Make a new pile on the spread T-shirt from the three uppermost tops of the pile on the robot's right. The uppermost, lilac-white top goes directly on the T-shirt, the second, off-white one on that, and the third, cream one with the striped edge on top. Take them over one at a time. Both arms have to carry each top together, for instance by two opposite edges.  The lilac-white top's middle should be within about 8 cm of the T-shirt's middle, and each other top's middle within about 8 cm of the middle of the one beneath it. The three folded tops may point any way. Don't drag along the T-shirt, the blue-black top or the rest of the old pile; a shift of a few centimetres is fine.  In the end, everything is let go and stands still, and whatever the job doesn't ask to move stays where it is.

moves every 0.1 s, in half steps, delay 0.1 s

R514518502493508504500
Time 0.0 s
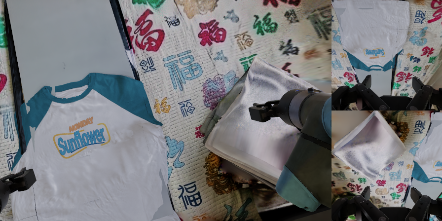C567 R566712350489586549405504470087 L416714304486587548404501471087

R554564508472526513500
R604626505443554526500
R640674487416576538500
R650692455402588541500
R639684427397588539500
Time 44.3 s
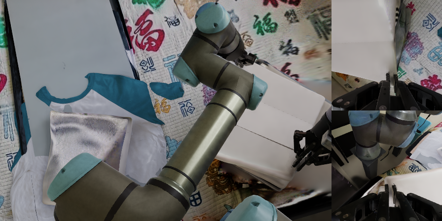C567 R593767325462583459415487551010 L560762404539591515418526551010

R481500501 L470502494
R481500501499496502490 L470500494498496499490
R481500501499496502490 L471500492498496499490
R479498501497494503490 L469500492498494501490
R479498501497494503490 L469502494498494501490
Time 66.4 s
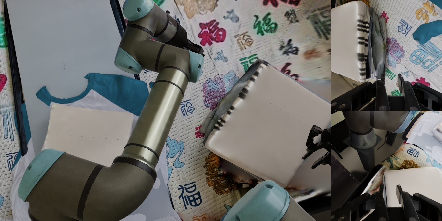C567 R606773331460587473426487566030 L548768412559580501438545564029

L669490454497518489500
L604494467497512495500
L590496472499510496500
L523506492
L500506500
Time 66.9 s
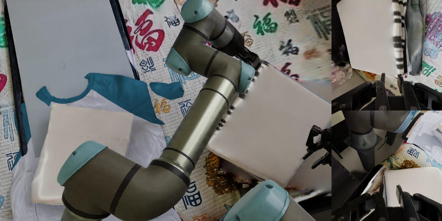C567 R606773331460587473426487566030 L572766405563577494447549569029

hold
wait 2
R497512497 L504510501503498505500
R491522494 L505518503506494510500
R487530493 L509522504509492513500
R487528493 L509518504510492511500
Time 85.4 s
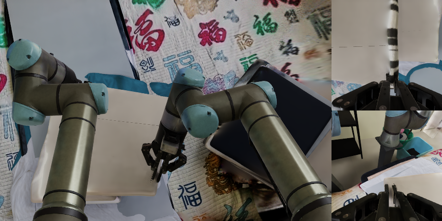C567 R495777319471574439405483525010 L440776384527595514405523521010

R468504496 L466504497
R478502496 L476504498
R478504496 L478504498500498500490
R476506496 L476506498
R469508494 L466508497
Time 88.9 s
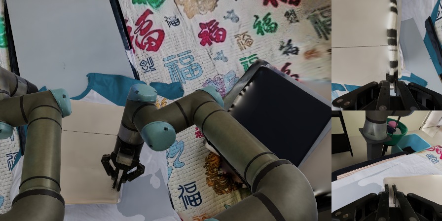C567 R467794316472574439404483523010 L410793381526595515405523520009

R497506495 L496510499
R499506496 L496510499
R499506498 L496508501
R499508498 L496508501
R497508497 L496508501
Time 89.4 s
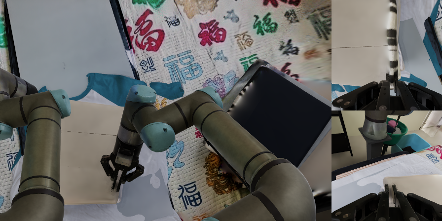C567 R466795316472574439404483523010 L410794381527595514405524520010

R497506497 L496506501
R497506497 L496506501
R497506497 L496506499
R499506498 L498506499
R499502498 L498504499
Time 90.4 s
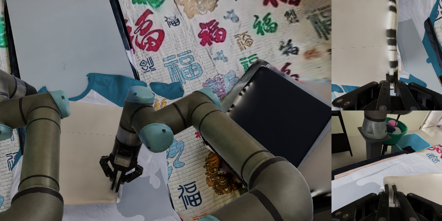C567 R466796316472573438404483524019 L409795381526595515405523519018

R500500500500500500510 L500500500500500500511
hold
hold
hold
hold
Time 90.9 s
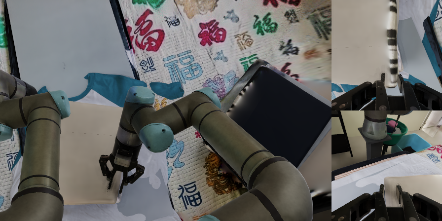C567 R466796315472573438404483524029 L409795381526595515405523519030

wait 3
R502488501 L500492500
R502476501 L498484499
R504466501 L498474499
R503464503 L496470501
R503464503 L496472501
R503464503 L496472501
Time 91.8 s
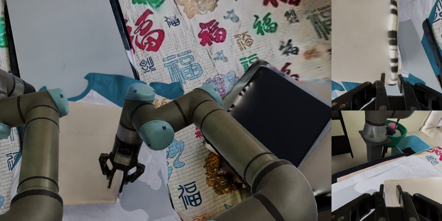C567 R466790315472573438404483524029 L408791380526595514405524519030

R503464503 L496472501
R503464503 L496472501
R501474502 L496480501
R504474501 L498480501
R504472501 L496476501
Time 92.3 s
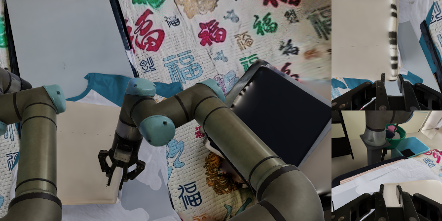C567 R467784315472573438404483524029 L408787380526595514405524519030

R503462503 L496472501
R503464503 L496472501
R503464503 L496472501
R503464503 L496470501
R503464503 L496472501
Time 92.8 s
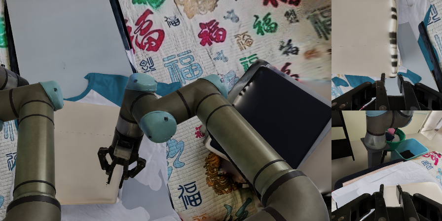C567 R468777316472573438404483524029 L407782380526595514405523519030

R503464503 L496472501
R504474501 L498480501
R501486502 L498486501
R502496501 L499494502
L499496502
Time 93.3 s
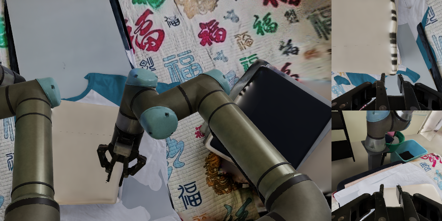C567 R468772316472573438404483524029 L407778380526595514405523519030

hold
hold
hold
hold
hold
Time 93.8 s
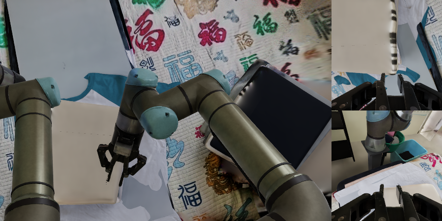C567 R468772316472573438404483524029 L406778380526595515405523519029

hold
hold
hold
hold
hold
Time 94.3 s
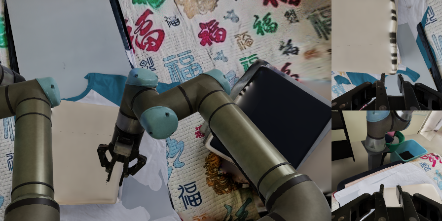C567 R468772316472573438404483524029 L406778380526595515405523519029

done
